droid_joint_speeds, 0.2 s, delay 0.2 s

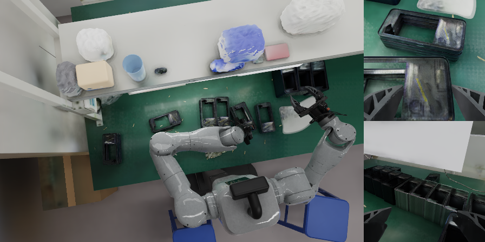R joints -111 -66 149 -118 21 36 65, 362 -414 265, 90 35 -26, 37 -93 2, 79. L joints 17 -74 13 -111 -86 40 25, 267 -192 75, 12 -60 -79, -98 -19 -1, 55. Camera 234 196 1384, 11 -4 -99, -23 -97 1

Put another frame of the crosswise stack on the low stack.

[0.00, 0.00, 0.00, 0.00, 0.00, 0.00, 0.00, 0.00, 0.02, -0.01, 0.07, 0.05, 0.07, -0.06, -0.04, 0.47]
